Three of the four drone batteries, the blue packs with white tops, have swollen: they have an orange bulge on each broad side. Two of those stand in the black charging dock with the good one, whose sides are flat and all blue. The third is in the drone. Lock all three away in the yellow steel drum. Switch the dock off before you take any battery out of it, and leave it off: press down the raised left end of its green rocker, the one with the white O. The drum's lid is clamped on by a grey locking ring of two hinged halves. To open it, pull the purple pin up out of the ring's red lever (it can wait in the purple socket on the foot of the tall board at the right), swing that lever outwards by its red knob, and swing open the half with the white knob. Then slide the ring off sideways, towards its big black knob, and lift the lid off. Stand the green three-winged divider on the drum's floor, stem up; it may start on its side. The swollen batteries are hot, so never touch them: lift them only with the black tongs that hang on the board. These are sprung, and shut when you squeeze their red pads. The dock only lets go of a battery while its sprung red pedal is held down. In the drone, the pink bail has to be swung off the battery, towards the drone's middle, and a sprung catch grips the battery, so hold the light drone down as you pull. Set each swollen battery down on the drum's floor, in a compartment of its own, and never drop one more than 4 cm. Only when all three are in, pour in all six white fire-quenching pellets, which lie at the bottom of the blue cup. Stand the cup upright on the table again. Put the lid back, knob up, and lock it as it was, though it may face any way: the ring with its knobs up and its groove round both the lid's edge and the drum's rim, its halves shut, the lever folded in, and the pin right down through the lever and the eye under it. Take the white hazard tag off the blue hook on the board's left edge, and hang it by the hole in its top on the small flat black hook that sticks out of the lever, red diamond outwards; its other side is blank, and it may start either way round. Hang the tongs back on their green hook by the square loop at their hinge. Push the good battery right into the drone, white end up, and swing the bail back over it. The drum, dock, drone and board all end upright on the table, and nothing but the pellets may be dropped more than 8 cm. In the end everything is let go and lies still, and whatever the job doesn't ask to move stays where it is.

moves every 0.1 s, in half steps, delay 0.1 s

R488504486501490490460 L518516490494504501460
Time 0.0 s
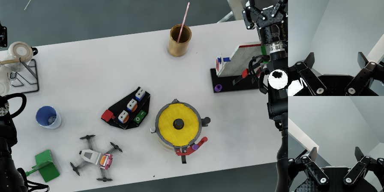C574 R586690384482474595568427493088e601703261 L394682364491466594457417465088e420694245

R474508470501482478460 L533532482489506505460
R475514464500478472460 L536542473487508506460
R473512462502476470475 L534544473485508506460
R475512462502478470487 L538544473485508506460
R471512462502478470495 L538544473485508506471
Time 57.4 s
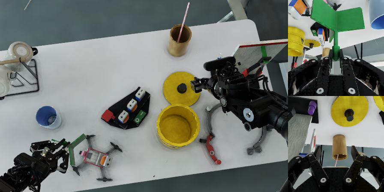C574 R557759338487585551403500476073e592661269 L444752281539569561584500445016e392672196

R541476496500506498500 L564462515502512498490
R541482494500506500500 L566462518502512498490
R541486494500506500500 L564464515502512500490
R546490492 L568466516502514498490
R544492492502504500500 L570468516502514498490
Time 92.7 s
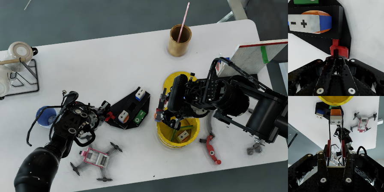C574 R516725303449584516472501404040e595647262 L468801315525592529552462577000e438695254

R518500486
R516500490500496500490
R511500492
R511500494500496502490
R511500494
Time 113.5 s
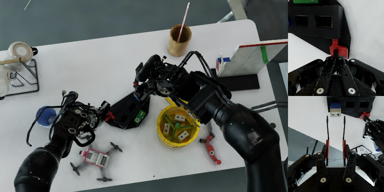C574 R499755332455583533440499420047e559663272 L468801315525592529552462577000e438695254

R500522500e511526506
R500518500e513524506
R504516503
R502508502
R498508500
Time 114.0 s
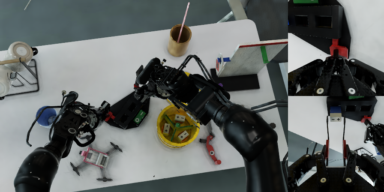C574 R500760332455583533440499420047e560668274 L468801315525592529552462577000e438695254

R498512500
R500514502
R500514502e510520503
R498508500e510516503
R502504500
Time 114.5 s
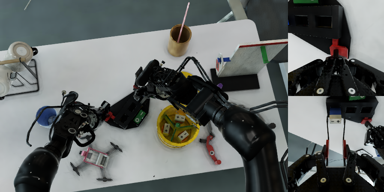C574 R499763332455583533441499420047e561671274 L468801315525592529552462577000e438695254

R502498502
R502498502
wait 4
R500500500500500500490
hold
R500500500500500500460
R500500500500500500460
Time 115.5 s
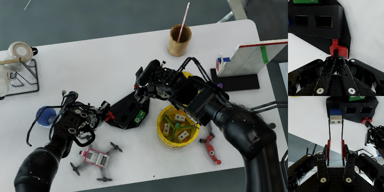C574 R499763332455583533440499420041e561672274 L468801315525592529552462577000e438695254

R500500500500500500460
R500500500500500500460
R500500500500500500460
R500494500
R500488500
R498484502
R498484502
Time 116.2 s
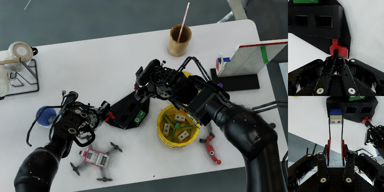C574 R500762332455583533440499420040e562671274 L468801315525592529552462577000e438695254

R498480500
R500474500
R500468502e516488500
R500466502e518488501
R502468502 L502472502
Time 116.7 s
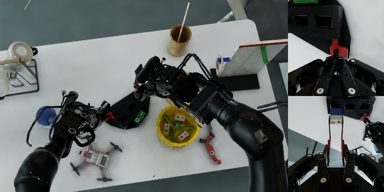C574 R499756332455583533440499420040e563667274 L468801315525592529552462577000e437694254

R500468500 L502448502
R500470488 L496428501503496496500e452446495
R499474476500496500490 L492420503505492495500e443442488
R501484482 L491444509505494497500
R501494482 L486468498506488487500
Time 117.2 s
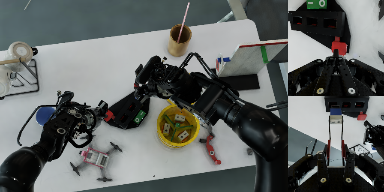C574 R500749329455583532441499419040e567662273 L467789312525592529549462579000e429684253

R500502470502498500490 L482476483505478477500
R498506459500494500490 L469484473504472474500
R500506460e522498499 L469486475506472475500
R501504462500496502490e524498499 L469490473506472475500
R504508460500496502490 L469490475506472475500
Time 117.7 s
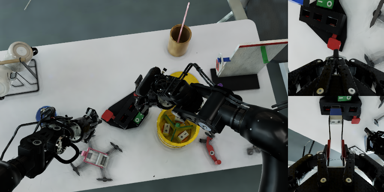C574 R499750320454583531444500417040e570660273 L462786305537585538522452585000e416683245

R503508462500496500490 L467490475504472474500
R502506460500494500490 L467488477504472474500
R501506462 L467488479505472477500
R501506462500496500490 L465488479505474477500
R501506462 L464490481506474475500
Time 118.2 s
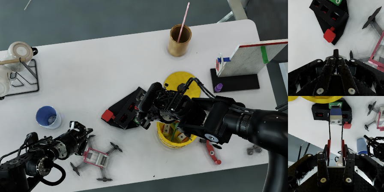C574 R500752310452583529447500415040e574658272 L454785297544575550487450586000e405686233

R501506464500496500490 L460490484508472475500
R501506466500494500490 L460492484505474477500
R501504468 L458492486505474477500
R502504472500498500490 L454490495505472477500
R500504474 L452492495505474477500
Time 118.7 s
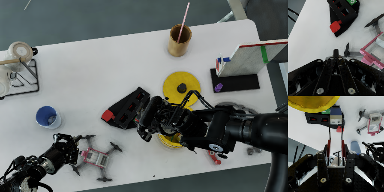C574 R500754301452583527450500413040e575657272 L445784291546562564454455577000e399689223

R501504480500498502490 L452490499507474477500
R501502480 L452494499505474479500
R503504482500498500490 L453492503505474479500
R500504484 L455492506505474477500
R500504486500498500490 L455492506505476477500
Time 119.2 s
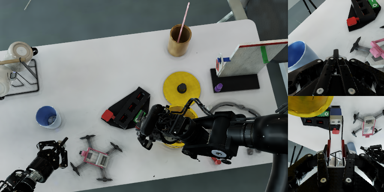C574 R500755295451583526452499412040e576657272 L432783290540551577426468559000e398694216

R500504486 L456492508505476477500
R502504488 L460492510505476479500
R501502490500498500490 L464494509505478479500
R501502490 L470492510507482481500e502524472
R499502492 L472492510506486485500e502522472
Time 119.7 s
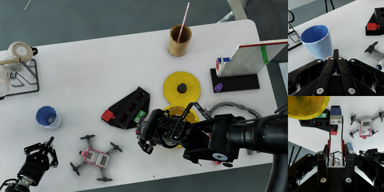C574 R501755292450583526453499412040e576657272 L420783291530541586409485539000e398699212

R499502492 L475498505504488488500
R499502490 L481494507503490490500
R499502490500498500490 L486490510503492490500
R499502490e506508501 L486488510505494493500
R499502492e506508503 L488488510505494495500e501512480
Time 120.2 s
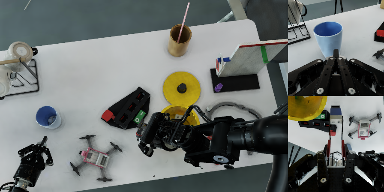C574 R501756290450583526454500411040e576657272 L414784291523537590404496527000e399702208

R501504490 L488488510505494495500e501512478
R501504490498498500490 L487494504503494494500
R499502492 L487494506503494494500
R501502496 L493490509
L499490508
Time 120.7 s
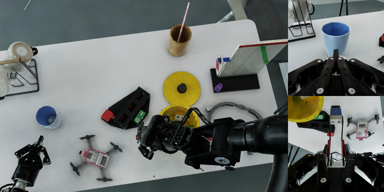C574 R501756289450583525455499411040e577658272 L411784291519535592402502520000e399704205

L499488510
L499488510
L499488510
L501488510
L501492506
L499496504
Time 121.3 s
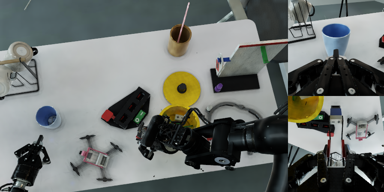C574 R501756288450583525455499411040e577658272 L411783292520534592402501520000e399705205

L500496502
L500498502
hold
hold
R500504500502498500490 L500500500500500500540
R500508500 L500500500500500500540
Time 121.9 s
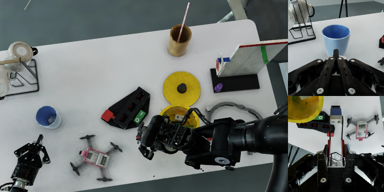C574 R501756288450583525455500411040e577659272 L411782292520534592402501521005e399704205

R500516498 L500500500500500500540
R500520498 L500500500500500500540
R500518500 L500500500500500500540
R500516502 L500500500500500500530
R500514502 L500500500500500500514e502506486
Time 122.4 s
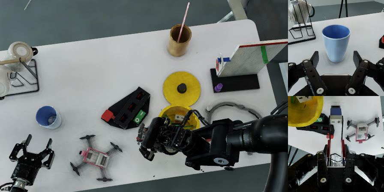C574 R501760288450583525456500410040e576661273 L411782292520534592402501521078e399705205

R500514502 Le502508484
R498512502 L504512513
R498512502 L509514536
R500512502 L513510550
R500514502 L513512548
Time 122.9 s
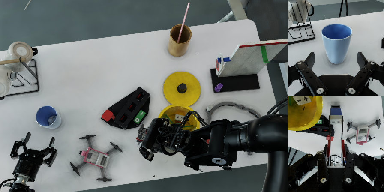C574 R501763288450583525456500410040e575663273 L411785296520535592402501521087e401708206

R500508502 L512510542
L511508538
L508508531
L506506525
L505506521
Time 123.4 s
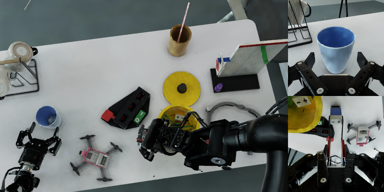C574 R501765288450583525456500410040e575664274 L414787305520534592402501521087e406713211

L503504519
L502504514
L502504512
L502504512
L502504514
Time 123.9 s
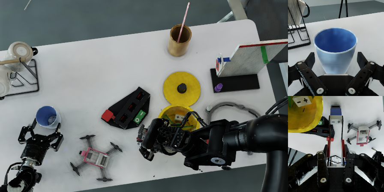C574 R501765288450583525456500410040e575664274 L415789309520534592402500521087e408715214

L500504512
L502506512
L501504506
hold
hold
